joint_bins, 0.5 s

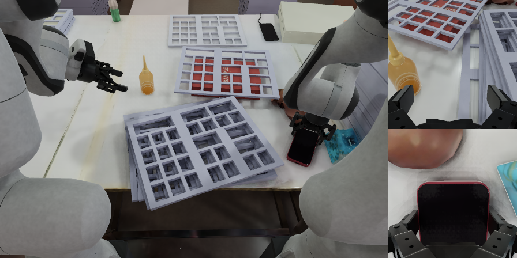R joints -3 18 -11 -148 14 166 -41, 413 -404 6, 0 0 -100, -52 -86 0, 77. L joints -2 20 18 -125 -76 116 94, 570 261 150, 28 -77 -57, -94 -35 0, 85. Camera -161 28 714, 66 -2 -75, -2 -100 1

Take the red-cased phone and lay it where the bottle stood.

141 98 111 122 105 105 146 153 128 128 128 128 128 128 128 255
